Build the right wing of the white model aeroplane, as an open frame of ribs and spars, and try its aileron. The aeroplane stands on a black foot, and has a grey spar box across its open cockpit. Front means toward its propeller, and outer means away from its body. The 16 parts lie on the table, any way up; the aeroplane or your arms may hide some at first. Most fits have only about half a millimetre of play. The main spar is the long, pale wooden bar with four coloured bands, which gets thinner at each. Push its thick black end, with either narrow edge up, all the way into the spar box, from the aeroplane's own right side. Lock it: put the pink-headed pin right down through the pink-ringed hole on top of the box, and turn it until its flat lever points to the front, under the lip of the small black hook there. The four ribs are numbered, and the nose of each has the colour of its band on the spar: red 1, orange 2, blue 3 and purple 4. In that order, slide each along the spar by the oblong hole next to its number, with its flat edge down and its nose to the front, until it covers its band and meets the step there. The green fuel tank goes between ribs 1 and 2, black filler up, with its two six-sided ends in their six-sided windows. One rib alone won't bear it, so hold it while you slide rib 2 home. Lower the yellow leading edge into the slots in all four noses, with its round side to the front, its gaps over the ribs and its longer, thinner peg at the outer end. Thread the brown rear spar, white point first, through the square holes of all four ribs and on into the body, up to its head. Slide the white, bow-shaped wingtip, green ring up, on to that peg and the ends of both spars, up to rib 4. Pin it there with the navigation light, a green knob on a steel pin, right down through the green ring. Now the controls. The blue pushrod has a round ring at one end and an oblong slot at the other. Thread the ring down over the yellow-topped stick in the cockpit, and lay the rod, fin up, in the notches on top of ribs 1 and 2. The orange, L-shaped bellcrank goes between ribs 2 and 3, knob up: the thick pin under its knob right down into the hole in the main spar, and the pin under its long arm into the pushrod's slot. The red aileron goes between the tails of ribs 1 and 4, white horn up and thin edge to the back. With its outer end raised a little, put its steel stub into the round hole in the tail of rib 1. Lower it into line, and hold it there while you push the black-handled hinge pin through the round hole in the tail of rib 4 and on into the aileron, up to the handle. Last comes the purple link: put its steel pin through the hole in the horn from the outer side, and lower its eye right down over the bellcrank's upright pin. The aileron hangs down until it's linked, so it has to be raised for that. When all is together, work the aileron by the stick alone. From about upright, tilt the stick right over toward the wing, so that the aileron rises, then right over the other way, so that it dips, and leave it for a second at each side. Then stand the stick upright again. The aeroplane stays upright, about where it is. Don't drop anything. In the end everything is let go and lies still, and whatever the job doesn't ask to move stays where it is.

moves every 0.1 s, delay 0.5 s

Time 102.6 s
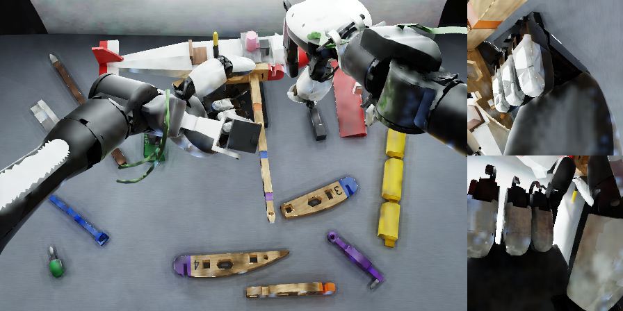C564 R516650357436577495510502401017 L500657364540497591501600503031

L501500499500500500510
L501500499500500500507
L501499500500500500506
L500499500500500500505
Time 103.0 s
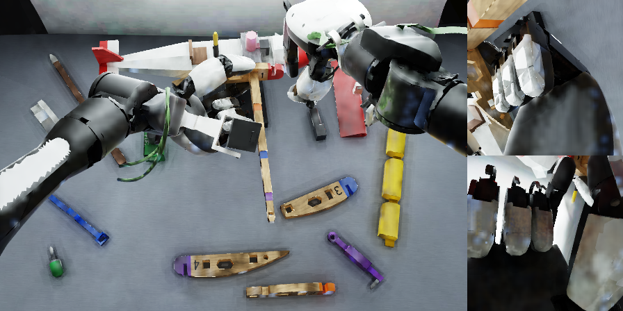C564 R516650357436577495510502401017 L500657364540497591501600503031

hold
R503505490500501500507 L496501492
R506509480499501499507 L492502485
R511514466499501497506 L490501481
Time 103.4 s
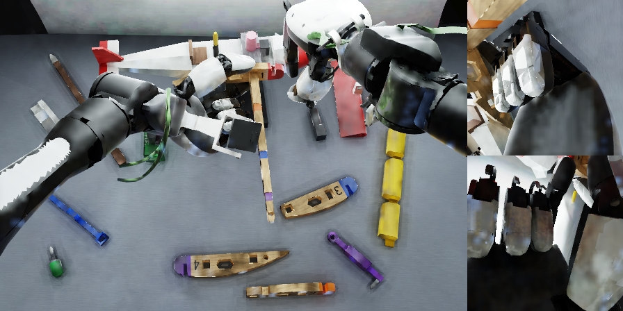C564 R516650357436577495510502401017 L500657364540497592501600502037

R514515458499502498505 L488501481
R517518447500502497505 L489500484
R520520440500503497500 L491499487
R521521436501502498500 L494499493
R521520436502502499500 L497499498
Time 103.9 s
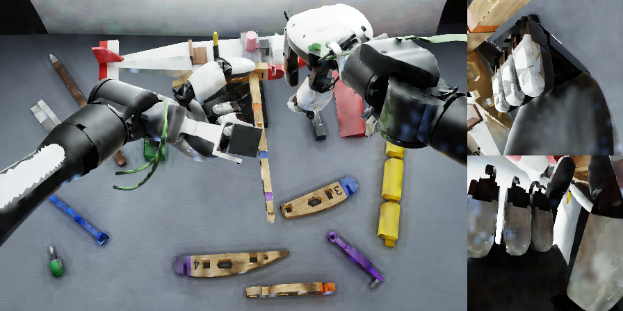C564 R517652352436576495509501400019 L499657361540497592502600503038

R521519437502501500500 L498499500
R520519437501500501500
R518517446500500501500
R515515454499500502500
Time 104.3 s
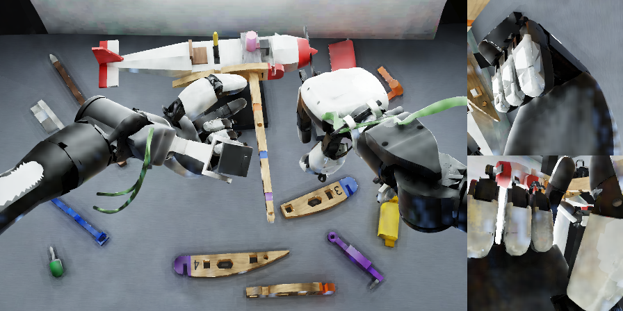C564 R520658334436577497505500400019 L497657355540497592501600502038

R511511465
R510508473500499501500
R506506480499499502500
R505505484
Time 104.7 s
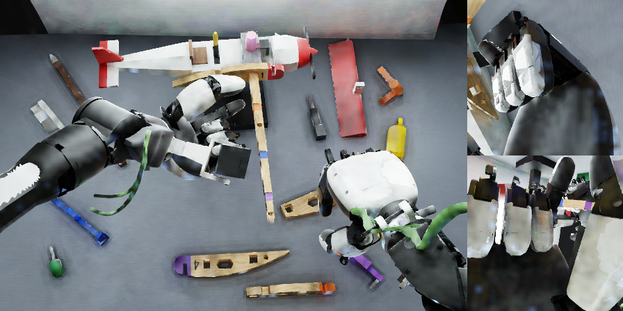C564 R527667307433574499503502400020 L496657355540497592501600503038

R503502492
R501501496
hold
hold
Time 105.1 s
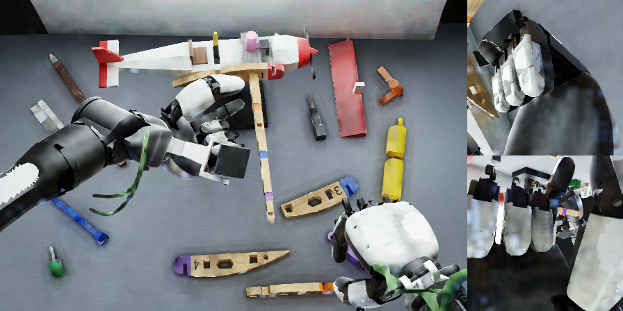C564 R531670295431572499503501400020 L496657355540497592501600503038

hold
hold
R498508500
R496517500
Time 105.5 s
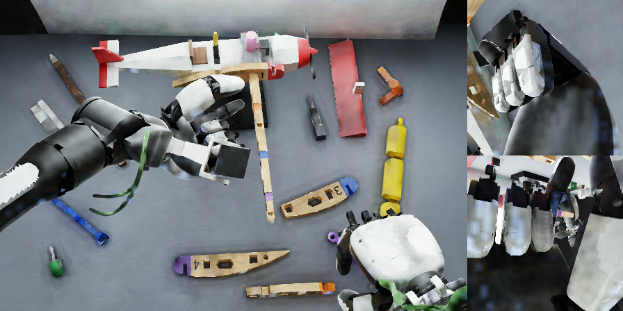C564 R532672291430572498503500400020 L496657355540497592501600503038

R493521499500499501500
R492522498
R492518498
R494515498
R495511498
R496508499
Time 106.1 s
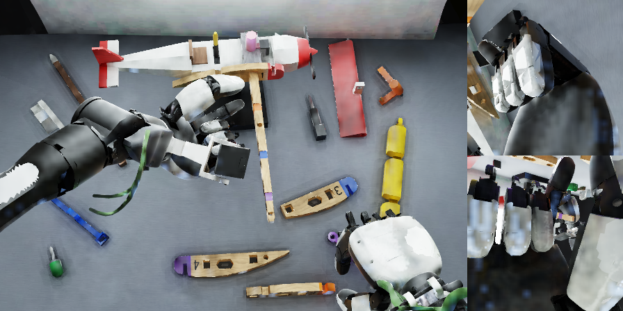C564 R532675292430572499503501400020 L496657355540497592501600503039

R497505500
R498502500
hold
hold
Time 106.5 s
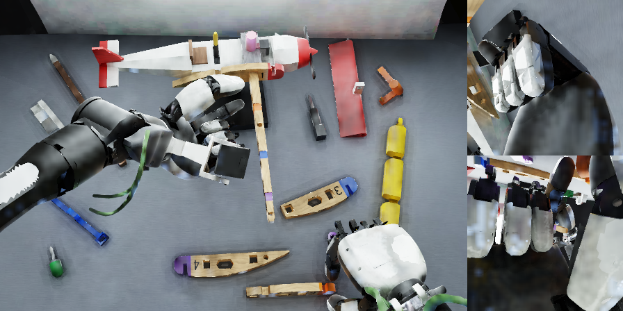C564 R530681291430571498504501400020 L496657355540497592501600503039

hold
R500501500500500500478
R500501500500500500478
R500501500500500500489
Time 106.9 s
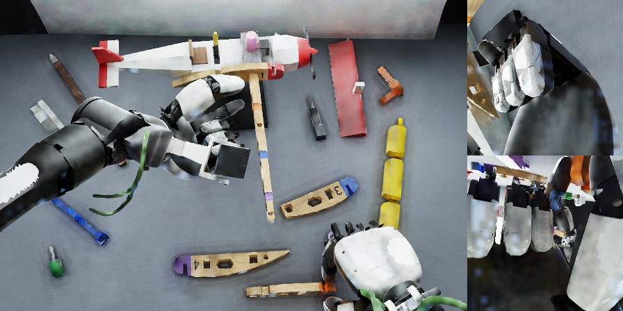C564 R529682291430571497504501400020 L496657355540497592501600503039

R500500500500500500494
R500500500500500500494
R500500500499500500494
R500488500 L493490501500499498500
R500476500 L486481502500498497500
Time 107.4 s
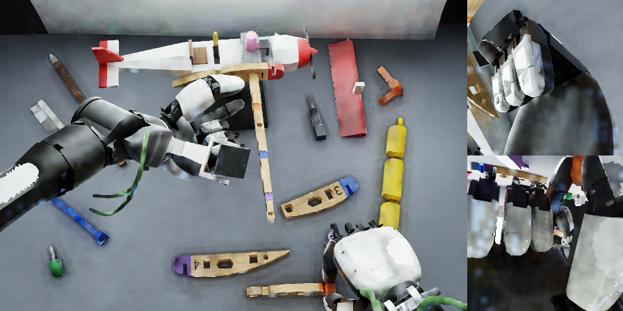C564 R529682291430571498504501400010 L496657355540497592501600503039

R500469502 L472474504500495497500
R500468504 L463469506500492497500
R492469512501500500494 L454481507500491501500
R483468519502498500494 L450493507500491505500
R475469523502497502494 L449507508498490507500
R474471523501498502494 L449518507497490507500
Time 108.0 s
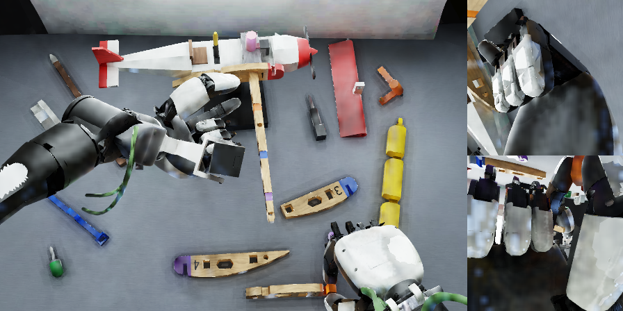C564 R528678290430571496505499400010 L493654354539497592503600502039

R481480520 L461521505496492505500
R487487518 L472519504495493503500
R494495516 L481514503496495502500
R496498515 L486512502497496502500
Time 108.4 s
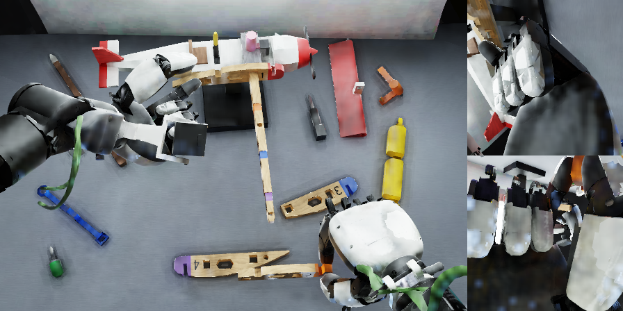C564 R524667295431572497506501400010 L478647357528497596502600502039

R497499510 L494508501
R498499504 L500504500
L502501500
hold
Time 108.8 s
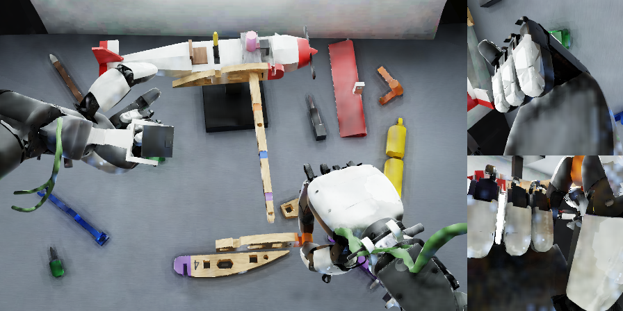C564 R518660303430571496507502400010 L464654358518504598495600497039

hold
hold
R499499501500499501494
R499500503
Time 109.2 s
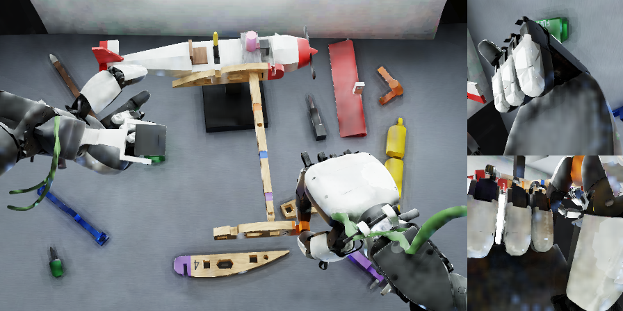C564 R518660306430571496507502400010 L461656358515506599494600495039

R500500503
R500500503
hold
R500500502
R500500502
R500499503
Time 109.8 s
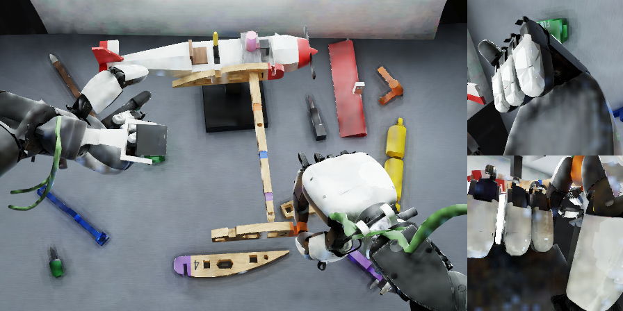C564 R517660306430571495508501400010 L461657359515506599494600494039

R500499503
R499500502
R500500502
R499500502
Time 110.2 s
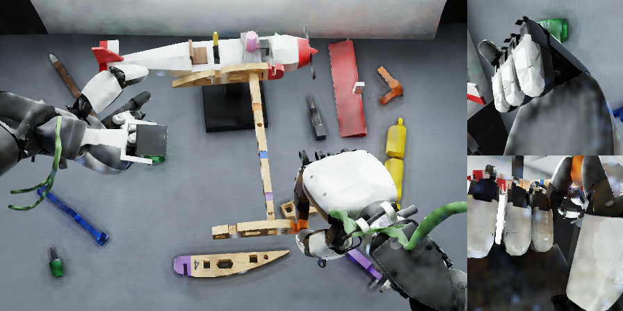C564 R517660307430571495508501400010 L461657359515506599494600494039

R500500503
R500500503
hold
hold
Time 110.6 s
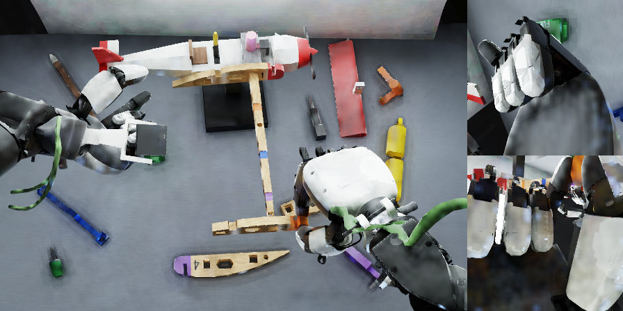C564 R517660308429571496508502400010 L461657359515506599494600494039

hold
hold
R499500505
R499499510
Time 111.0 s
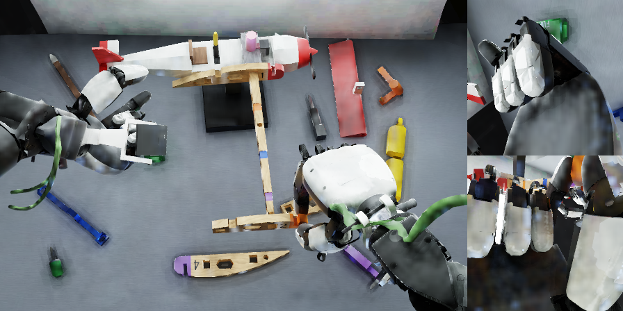C564 R517660309429571496508502400010 L461657359515506599494600494039

R499499514
R499499517
R499500515
R498500512
R498500507
R498500504
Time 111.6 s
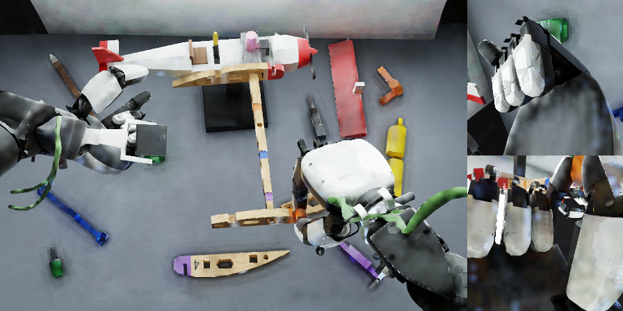C564 R517659311429571495508502400010 L461657359515506599494600494039

R500500502
R501500503
R501501502
R500502501
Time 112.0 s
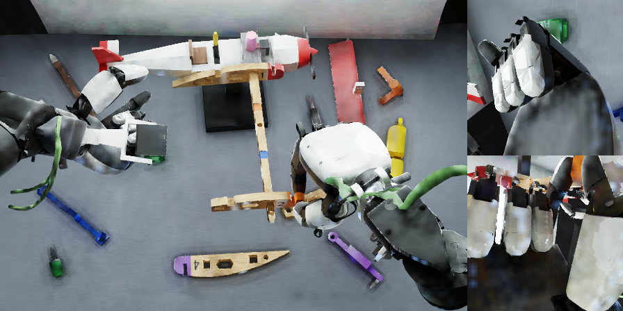C564 R517659316429571496508502400010 L461657359515506599494600494039

R499501501
R498499501
R500499502
R502498503
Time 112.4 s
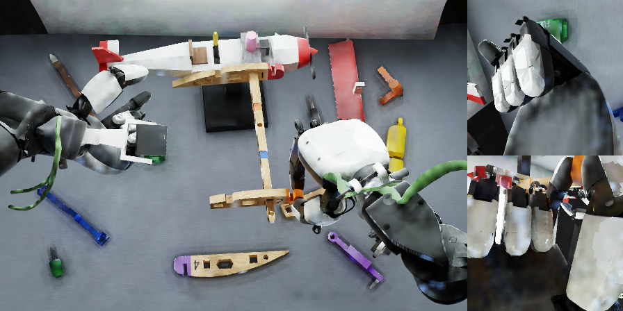C564 R516659317429571495508502400010 L461657359515506599494600494039

R501499503
R500501503
R500501502
hold
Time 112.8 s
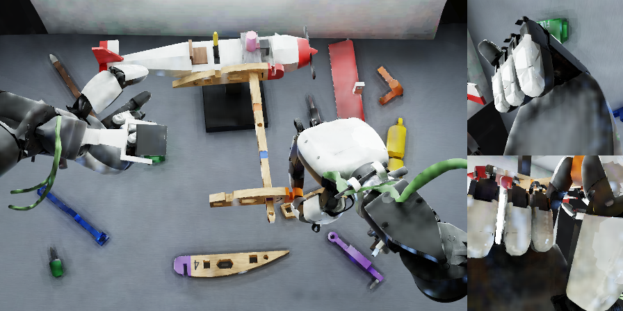C564 R516659318429571495508502400010 L461657359515506599494600494039

hold
hold
R500500504
R500500509501500500494
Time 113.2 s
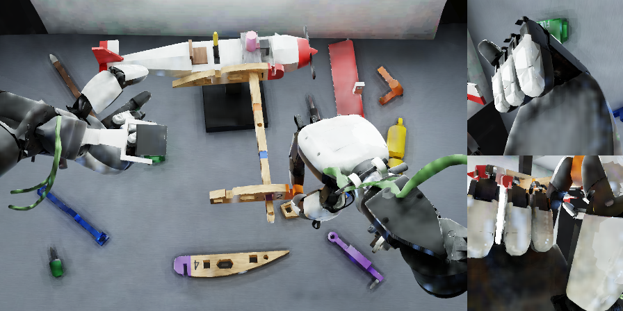C564 R516659319429571496508502400010 L461657359515506599494600494039

R499499515
R498500519
R498499520497500500494
R497499518494500500494
R497498515492500501494
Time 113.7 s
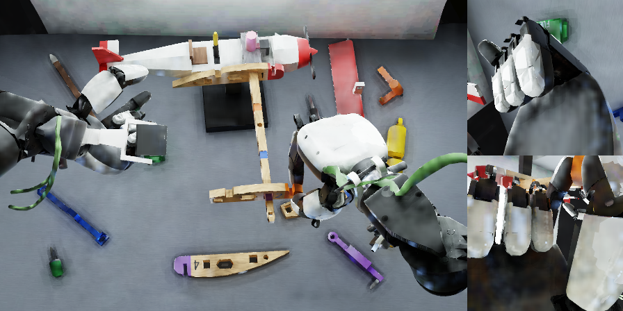C564 R516659320429571495508502400010 L461657359515506599494600494039

R497498513492501501494
R497499510493501501494
R497499507495501501494
R497499504
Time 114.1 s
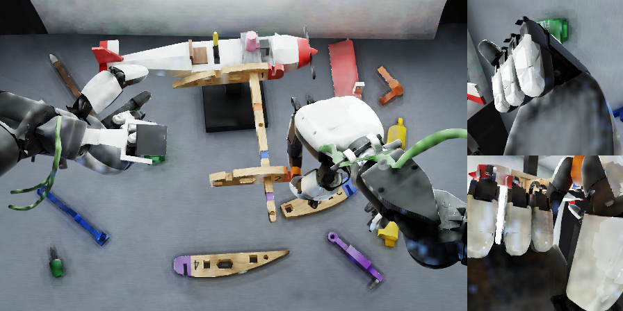C564 R516660326430571494509500400010 L461657359515506599494600494039

R498499501
hold
hold
hold
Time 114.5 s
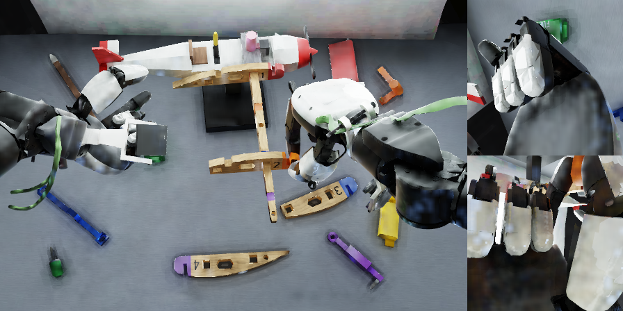C564 R516659330431571487508490401010 L461657359515506599494600494039

R500499502500499500494
R501498504
R501498505
R500499504
R500501502
R501502502
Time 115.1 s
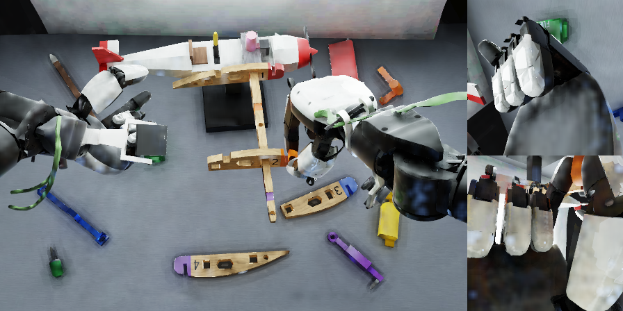C564 R515659331430570486508488401010 L461657359515506599494600494039

R501503501
R501503501
R501503501
R501502501
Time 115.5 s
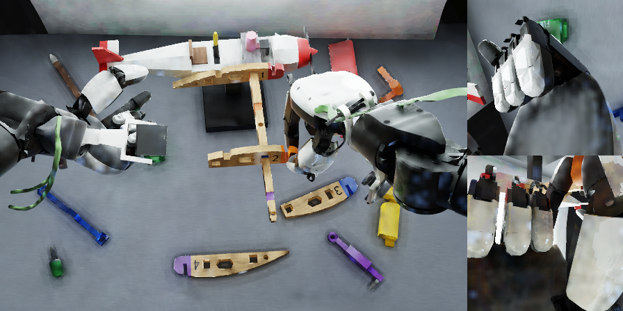C564 R515659332430570486509488401010 L461657359515506599494600494039

R501502501503499500494
R502501502507500500494
R503501503510500499494
R504501504511500499494
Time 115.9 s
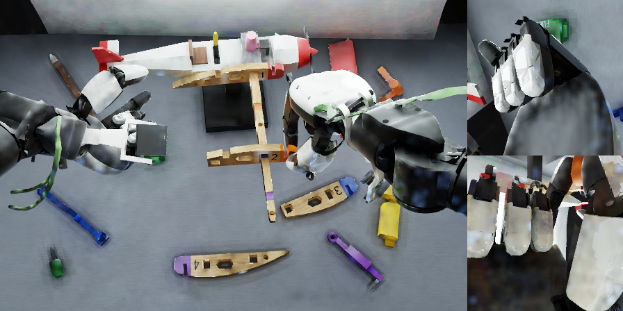C564 R515659333430570486509489401010 L461657359515506599494600494039

R503501502507499499494
R503501500502499498494
R502500500
R502500500
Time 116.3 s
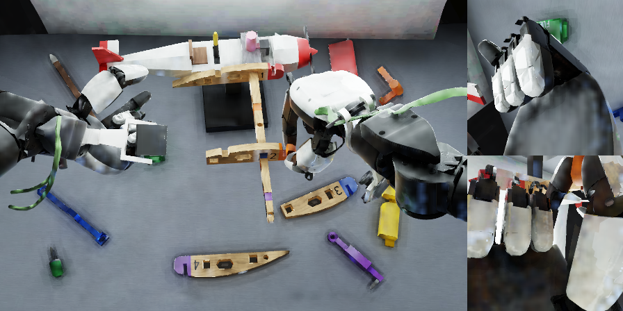C564 R515659334429569490509494401010 L461657359515506599494600494039

R502501500
R502501500
hold
hold
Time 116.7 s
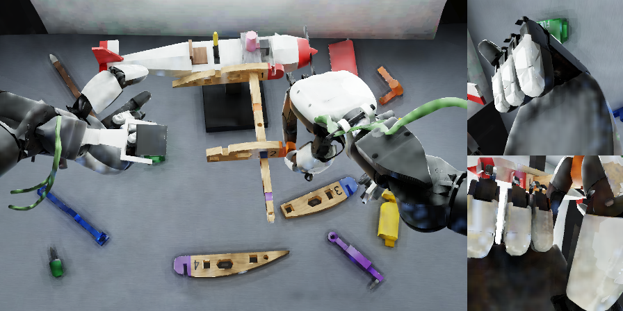C564 R515659335429571494510502400010 L461657359515506599494600494039

R499499503
R497499506501500501494
R497499507
R498500508
R498500505
R498500502
R498500501
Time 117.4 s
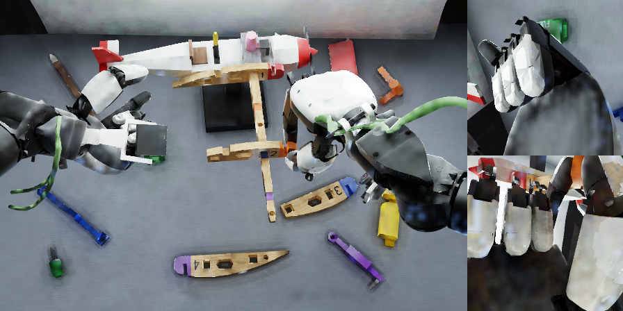C564 R515659335430571494510502400010 L461657359515506599494600494039

hold
hold
hold
hold
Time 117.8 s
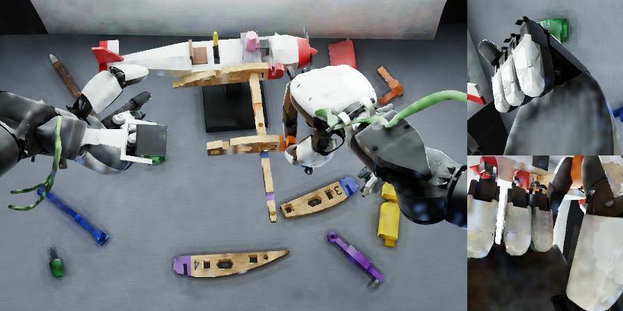C564 R515659337429570495509502400010 L461657359515506599494600494039

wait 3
R500500504
R500500507
R499499510
R499499511
R499499507
R500500503
hold
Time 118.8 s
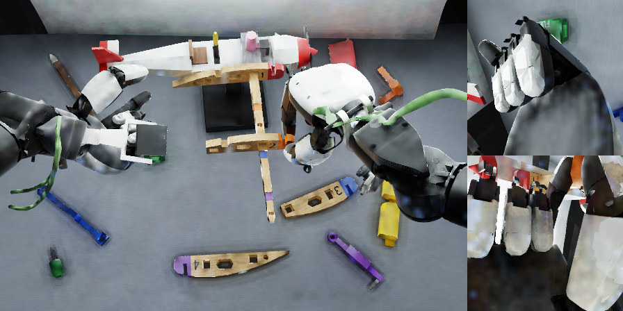C564 R515659338429570495509503400010 L461657359515506599494600494039

hold
hold
R500500504
R499500509500499500494
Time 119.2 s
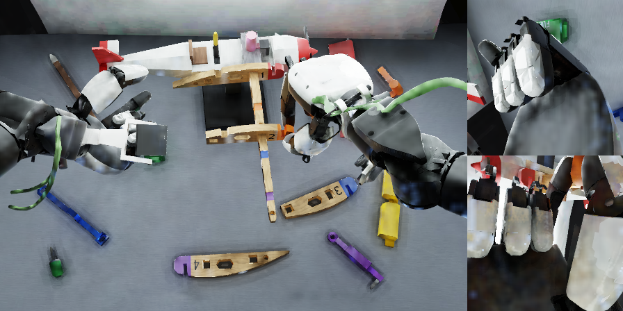C564 R515659341429570495509503400010 L461657359515506599494600494039

R499499510
R499499508
R499500505
R499500504
R499500502
